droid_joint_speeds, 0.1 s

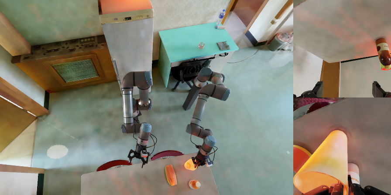R joints 223 -34 48 -139 -90 -12, -761 166 147, -40 42 -81, -59 -80 -12, 9. L joints 247 -93 125 -180 -106 10, -556 621 332, -65 58 -50, -67 -74 0, 88. Camera -668 588 1579, 42 -20 -88, -43 -90 0

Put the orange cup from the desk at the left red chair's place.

[0.00, 0.01, 0.00, -0.01, 0.00, 0.00, 1.00, 0.00, 0.00, 0.00, 0.00, 0.00, 0.00, 0.00]
